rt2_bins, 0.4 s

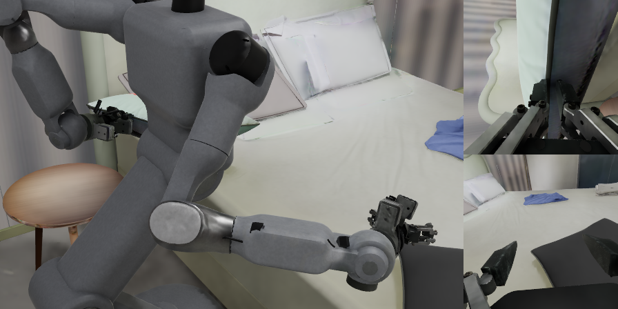R 300 -448 279, 88 39 -26, 40 -92 -2, 88. L 18 405 285, 85 47 -24, -21 -12 -97, 13. Camera -640 -1130 999, 49 74 -46, 83 -56 0

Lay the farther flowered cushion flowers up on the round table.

0 128 128 128 128 128 128 0 83 140 123 127 131 144 255
